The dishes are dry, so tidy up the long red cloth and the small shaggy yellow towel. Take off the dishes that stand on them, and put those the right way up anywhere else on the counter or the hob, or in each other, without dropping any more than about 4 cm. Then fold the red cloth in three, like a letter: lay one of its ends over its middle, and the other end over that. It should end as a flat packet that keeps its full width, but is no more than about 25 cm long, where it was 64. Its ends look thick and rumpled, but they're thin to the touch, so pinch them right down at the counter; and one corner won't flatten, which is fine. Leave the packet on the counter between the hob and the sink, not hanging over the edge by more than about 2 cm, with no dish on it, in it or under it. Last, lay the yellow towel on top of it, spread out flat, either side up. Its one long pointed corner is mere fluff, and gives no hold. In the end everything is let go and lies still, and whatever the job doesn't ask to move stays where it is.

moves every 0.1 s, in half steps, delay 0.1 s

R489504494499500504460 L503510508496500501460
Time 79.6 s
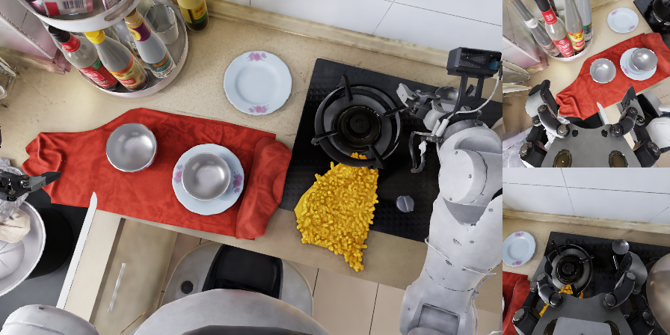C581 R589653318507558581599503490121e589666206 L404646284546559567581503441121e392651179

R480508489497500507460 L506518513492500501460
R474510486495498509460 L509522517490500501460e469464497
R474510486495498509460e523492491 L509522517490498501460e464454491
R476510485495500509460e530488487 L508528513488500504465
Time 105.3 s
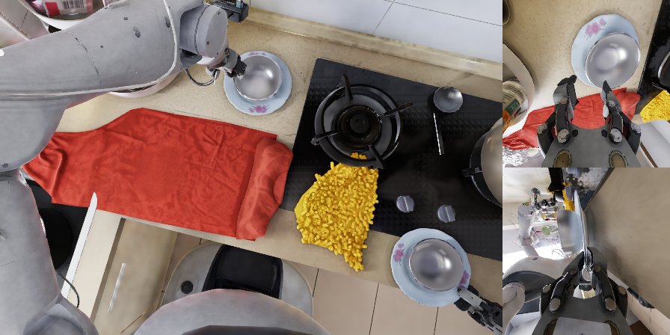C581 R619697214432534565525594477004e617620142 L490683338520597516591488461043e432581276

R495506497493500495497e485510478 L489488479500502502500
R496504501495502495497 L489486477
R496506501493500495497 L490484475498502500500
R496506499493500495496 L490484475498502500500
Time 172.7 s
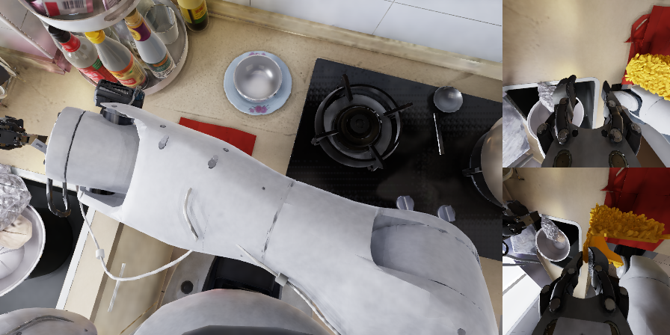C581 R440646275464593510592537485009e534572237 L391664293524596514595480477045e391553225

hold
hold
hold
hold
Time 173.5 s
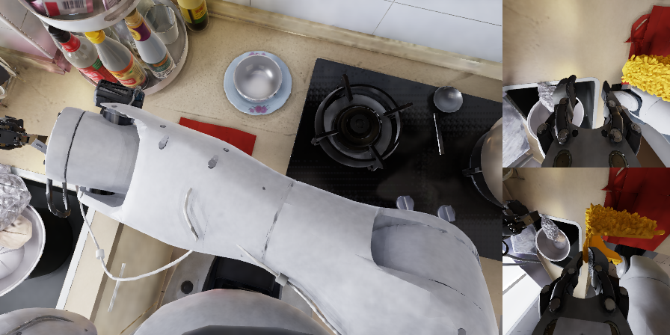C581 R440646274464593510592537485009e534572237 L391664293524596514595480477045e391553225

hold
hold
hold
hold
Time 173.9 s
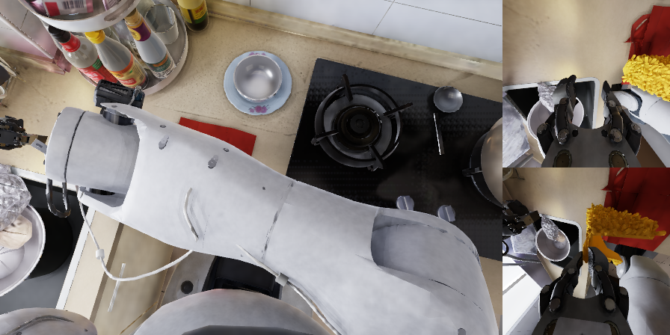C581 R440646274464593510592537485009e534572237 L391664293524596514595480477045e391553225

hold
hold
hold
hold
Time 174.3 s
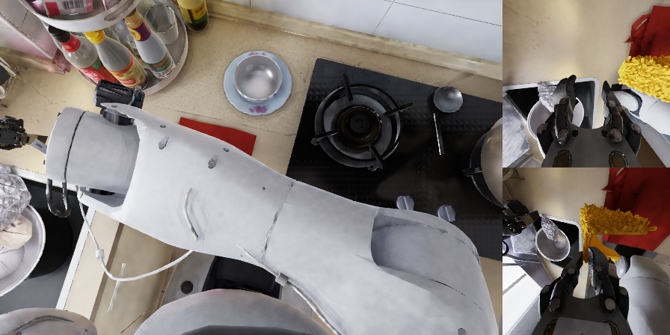C581 R440646274464593510592537485009e534572237 L391664293524596514595480477045e391553225

hold
hold
hold
hold
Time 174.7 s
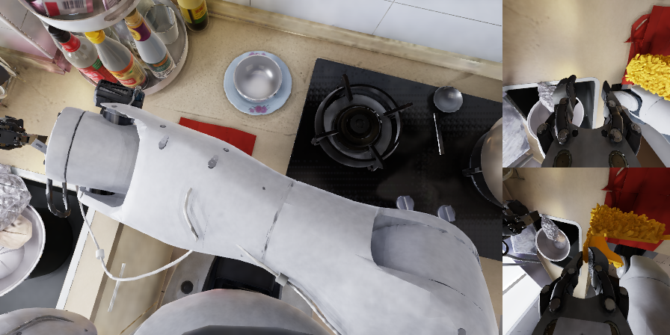C581 R440646274464593510592537485009e534572237 L391664293524596514595480477045e391553225

hold
hold
hold
hold
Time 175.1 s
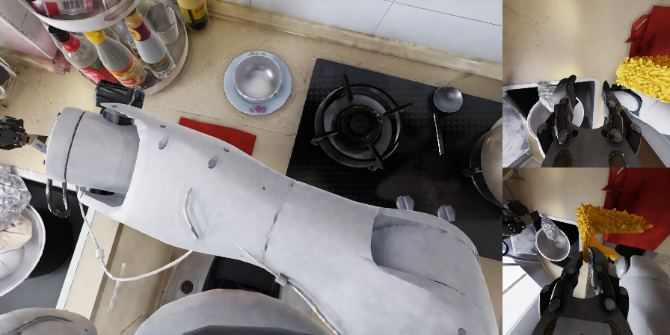C581 R440646274464593510592537485009e534572237 L391664293524596514595480477045e391553225

hold
hold
hold
hold
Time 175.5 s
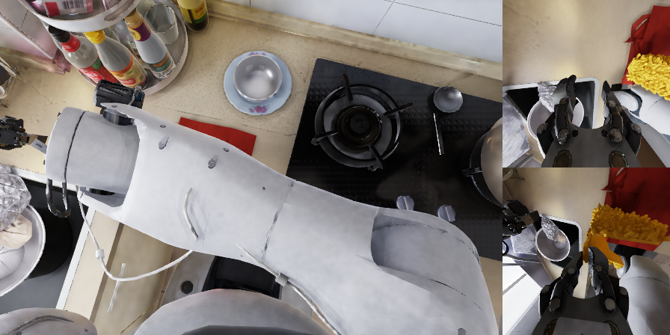C581 R440646274464593510592537485009e534572237 L391664293524596514595480477045e391553225

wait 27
R523518503495498497492
R547538503491496495492
R550538507493498495492
R551538504493498495492e511484494
R555544500491498495492e511484494
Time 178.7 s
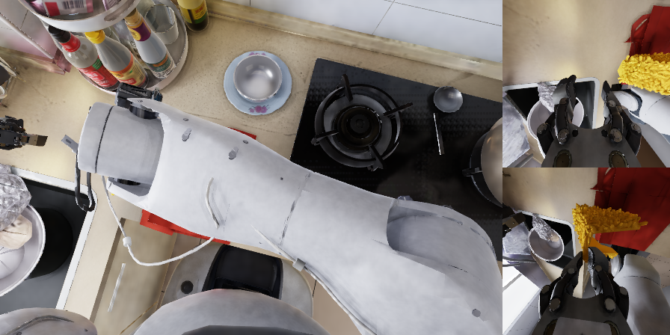C581 R447652274465594504593535485009e538572239 L391664293524596514595480477045e391553225

R554536506495500493492
R549536501497500492492
R552544494497498492492
R542534494497500492492
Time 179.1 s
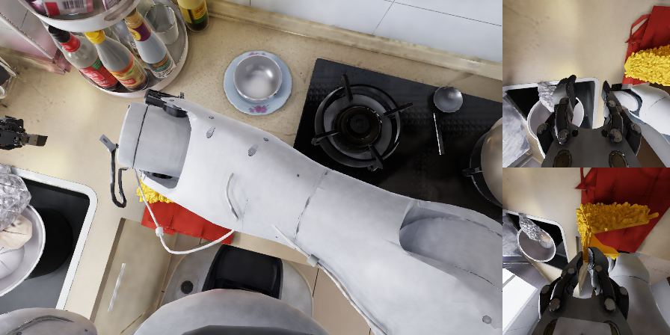C581 R457660274469595500594530485009e541571238 L391664293524596514595480477045e391553225

R538532486497502492492
R545540479499500492492
R552544468499500490492
R549540464499500490492
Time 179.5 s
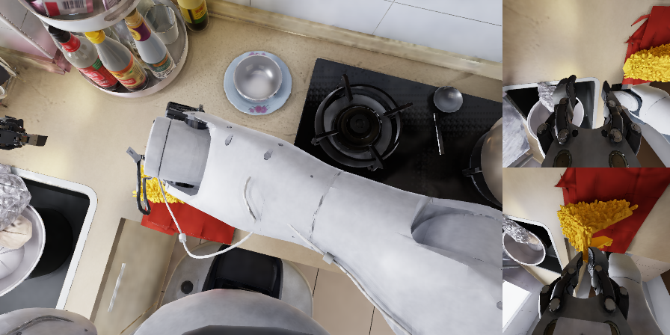C581 R465667271474597499596525485009e545570239 L391664293524596514595480477045e391553225

R545536463501500492492
R545534465501500492492
R546532467502500490492
R545532473504502489492
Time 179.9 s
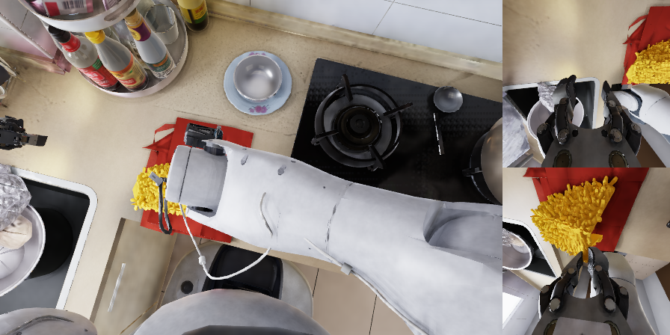C581 R474674264480598500597520485009e548569239 L391664293524596514595480477045e391553225

R539534478504502489492
R538536484504500489492
R532538499505500491492
R530538510505500493492
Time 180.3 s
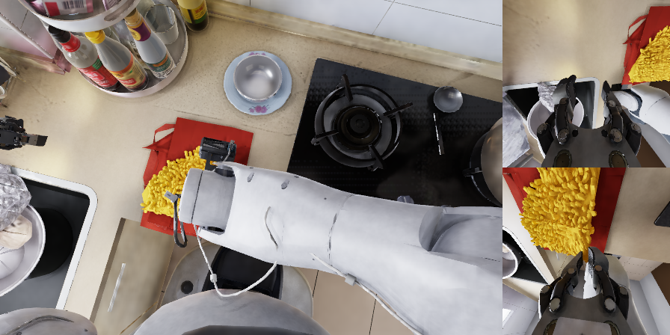C581 R481681260486599504598514484009e548568238 L391664293524596514595480477045e391553225

R527538520501500494492
R526536524
R517522520e513526516
R512522514e515526516
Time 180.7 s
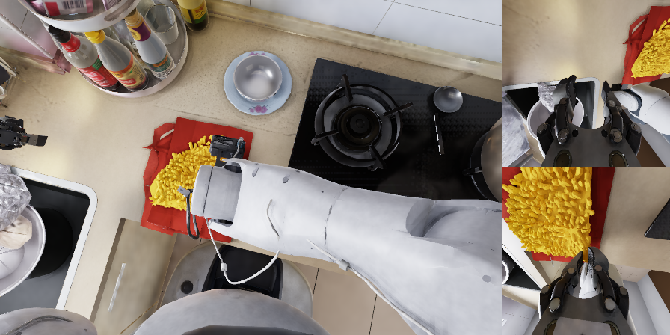C581 R486688264490599505598511485009e548572240 L391664293524596514595480477045e391553225

R510524513500502498492
R512524512
R509516507
R507514503
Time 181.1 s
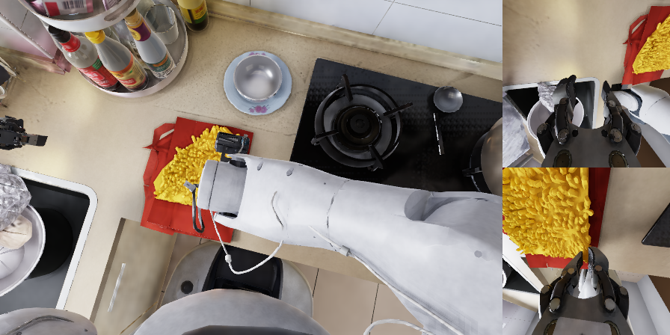C581 R488692266491599505598510484009e549576243 L391664293524596514595480477045e391553225

R504516501e508520511
R504518501500500498492e508522511
R504516497
R504514499
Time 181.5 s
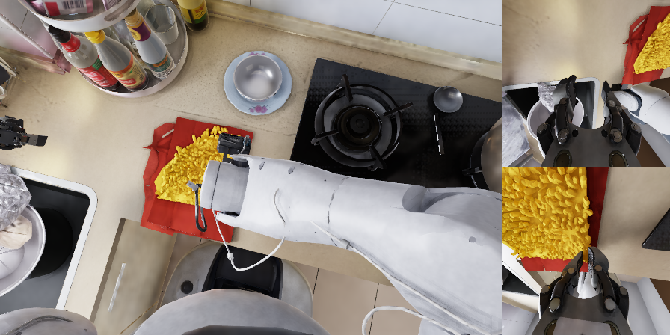C581 R489695266491599505598510484009e550578244 L391664293524596514595480477045e391553225

R506516501500500498492
R504510501
R502504502
hold
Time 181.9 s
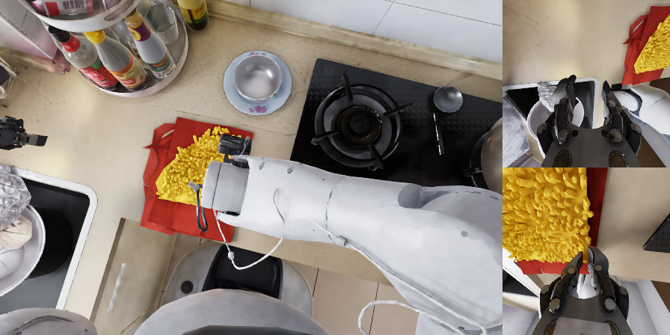C581 R489697266491600505598509484009e550580245 L391664293524596514595480477045e391553225

hold
R493478495502500498492
R484452490501500496492
R472438490
R468438491504498497492
